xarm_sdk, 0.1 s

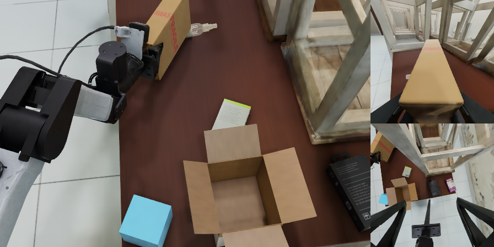R 278 -360 496, 48 0 -88, -1 -100 0, 98. L 645 101 138, 90 -38 -21, -37 -92 10, 46. Camera 0 -4 850, 51 2 -86, 1 -100 -1
right.set_servo_cartesian([277.9, -360.1, 495.7, 180.0, -28.6, -0.3])
right.set_gripper_position(850)
left.set_servo_cartesian([645.4, 101.3, 138.5, 155.4, -76.5, 2.2])
left.set_gripper_position(395)

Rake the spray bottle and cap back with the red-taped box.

right.set_servo_cartesian([277.8, -360.0, 495.8, 180.0, -28.6, -0.3])
left.set_servo_cartesian([652.3, 108.8, 180.9, 150.9, -77.9, 8.0])
left.set_gripper_position(0)
